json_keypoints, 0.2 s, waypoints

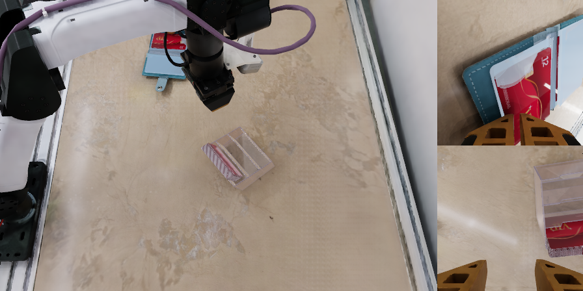R 378 -133 152, 2 0 -100, 47 -88 1, 34. L 285 155 22, -19 -63 -75, -22 -72 66, 0. Camera 382 -537 753, 2 44 -90, 100 -3 1
{"right": {"points": [374.6, -132.7, 271.8, 364.9, -109.1, 151.5, 390.2, -157.2, 152.3]}, "left": {"points": [307.8, 230.7, 112.3, 283.2, 147.6, 28.6, 287.5, 162.0, 15.4]}}

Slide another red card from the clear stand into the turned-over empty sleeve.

{"right": {"points": [401.3, -154.8, 258.1, 381.7, -133.0, 138.1, 417.4, -178.8, 138.0]}, "left": {"points": [303.9, 235.4, 95.0, 276.2, 162.4, 3.3, 280.5, 178.2, -8.3]}}
